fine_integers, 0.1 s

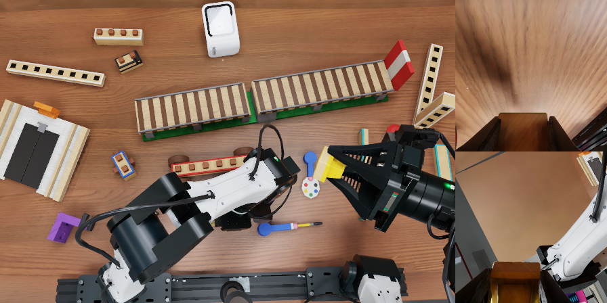R 152 -106 455, 45 88 -15, -47 9 -88, 30. L 150 44 54, -15 40 -91, -99 -13 11, 31. Camera 22 33 910, 31 -2 -95, -3 -100 1
15241,-10614,45522,-15312,7788,41,3024,15007,4375,5386,-21466,19300,5705,3074

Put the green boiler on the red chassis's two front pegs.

15444,-10699,45326,-15337,7829,135,0,14872,4447,6994,-24730,17665,5961,0
